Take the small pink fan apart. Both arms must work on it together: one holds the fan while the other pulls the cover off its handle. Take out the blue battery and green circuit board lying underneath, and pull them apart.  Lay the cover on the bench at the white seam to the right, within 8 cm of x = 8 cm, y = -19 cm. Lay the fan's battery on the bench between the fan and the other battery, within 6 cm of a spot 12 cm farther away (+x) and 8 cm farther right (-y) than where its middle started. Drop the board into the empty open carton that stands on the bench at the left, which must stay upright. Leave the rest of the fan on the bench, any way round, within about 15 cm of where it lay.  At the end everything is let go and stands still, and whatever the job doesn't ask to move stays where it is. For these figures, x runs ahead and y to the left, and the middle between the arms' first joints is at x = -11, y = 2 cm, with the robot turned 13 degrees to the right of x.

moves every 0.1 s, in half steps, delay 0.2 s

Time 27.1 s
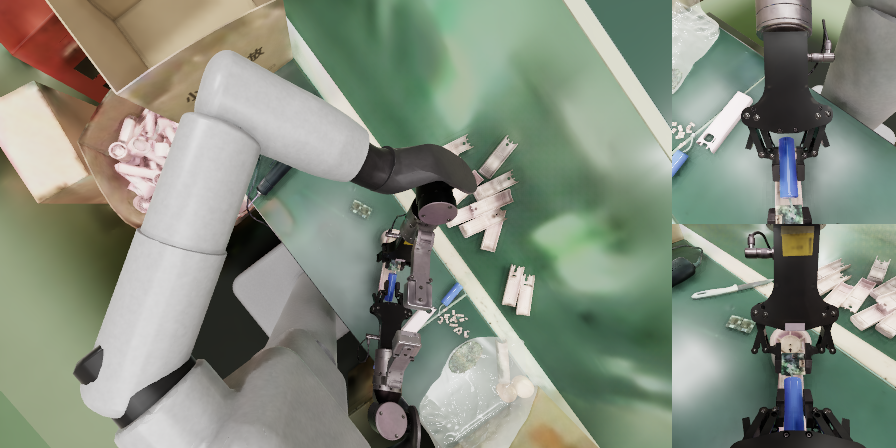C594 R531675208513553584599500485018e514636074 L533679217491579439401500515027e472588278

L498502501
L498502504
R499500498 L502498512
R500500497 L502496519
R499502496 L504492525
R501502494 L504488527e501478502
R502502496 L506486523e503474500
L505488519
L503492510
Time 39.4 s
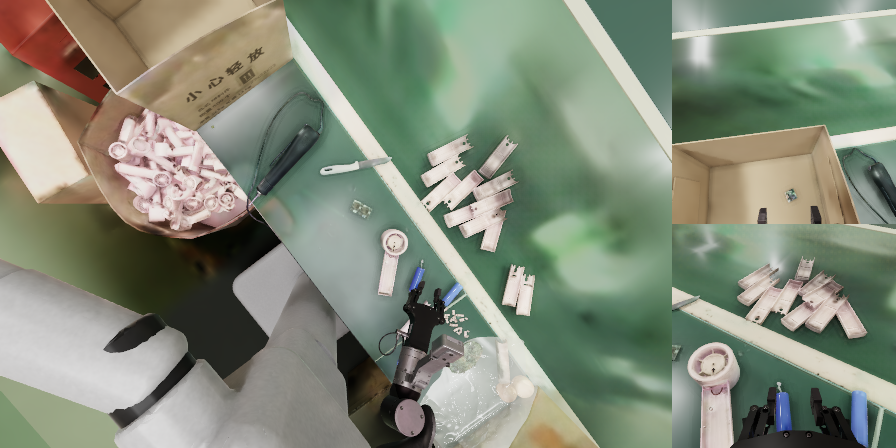C594 R553675206535550579591500459034e508639078 L430609343551581529551500414046e384571247

done
